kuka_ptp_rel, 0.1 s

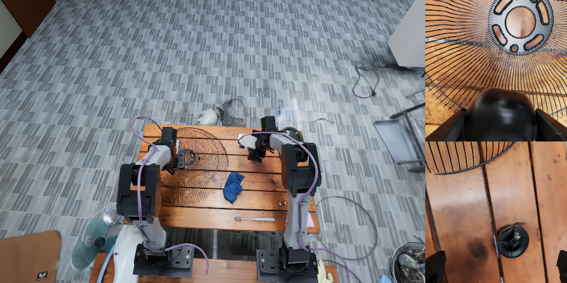R joints 7 130 84 -22 -17 -73, 481 -113 121, 32 33 -89, 95 -16 28, 89. L joints 1 102 59 -32 -1 -4, 357 225 169, 25 1 -97, 8 -100 1, 50. Camera -92 31 1112, 52 3 -85, 5 -100 -1

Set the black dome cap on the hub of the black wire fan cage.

R: PTP_REL {A1 -0.37, A2 1.16, A3 1.83, A4 -1.11, A5 -0.12, A6 0.47}
R: GRIP(89.5)
L: PTP_REL {A1 -0.35, A2 0.70, A3 0.60, A4 0.19, A5 -0.03, A6 0.15}
L: GRIP(9.0)
